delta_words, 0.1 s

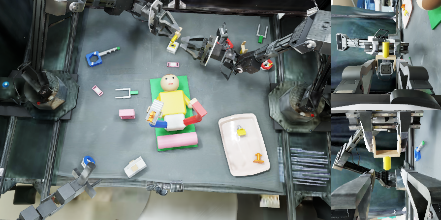R 76 769 473, -92 -2 40, -3 100 -1, 34. L 49 769 513, 84 2 -54, -4 100 -2, 38. Camera 909, 1 96 28, 100 -1 0

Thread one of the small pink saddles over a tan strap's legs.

R left 15 away 3 tipaway 1 tipleft 1 close 1 L up 13 near 1 tipaway 1 tipright 2 close 38
